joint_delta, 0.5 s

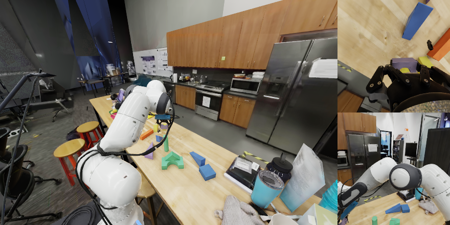R joints 1 46 22 -86 -21 129 8, 677 219 67, 0 -1 -100, -36 93 -1, 73. Camera -103 -315 688, 77 47 -44, 50 -86 -5

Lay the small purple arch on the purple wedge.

R496490505489502497504459
